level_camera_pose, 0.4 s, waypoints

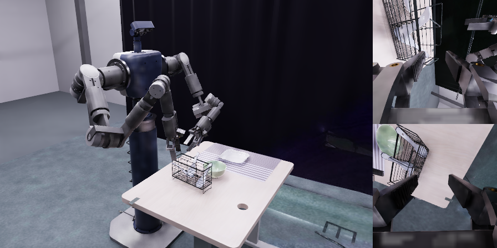R -44 554 1130, 14 98 13, -23 16 -96, 60. L 8 609 1336, -55 42 -72, -27 -91 -32, 42. Camera 781, 0 34 94, 100 0 0
R489639532514598513477516404060 L502652584445542428473409468042

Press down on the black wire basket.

R501643545521595525522520405062 L502652584445542428473409467044
